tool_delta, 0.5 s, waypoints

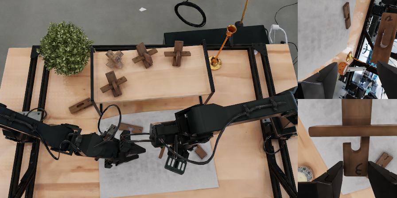R 100 772 120, -10 99 -13, 34 15 93, 28. L -23 792 107, 90 43 -5, 43 -87 24, 45. Camera 926, 1 94 35, 100 -1 0

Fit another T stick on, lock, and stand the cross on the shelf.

R491496506512504533472 L517485503529514473501
